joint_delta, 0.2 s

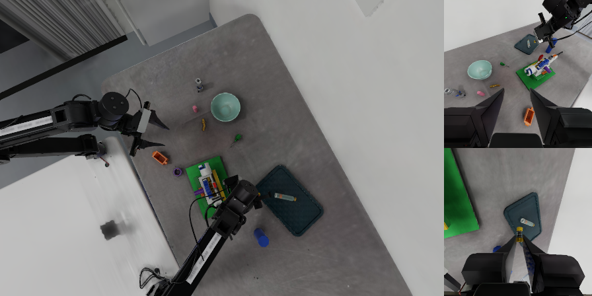R joints 25 117 104 -52 21 -60, 477 -156 137, 49 -20 -85, 85 -11 52, 11. L joints -11 63 60 -40 26 16, 299 173 233, 55 -53 -65, -64 -76 7, 50. Camera 413 -17 936, 5 10 -99, 88 -47 0

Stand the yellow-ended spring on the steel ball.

R533475490452544430489 L500500500500500500501
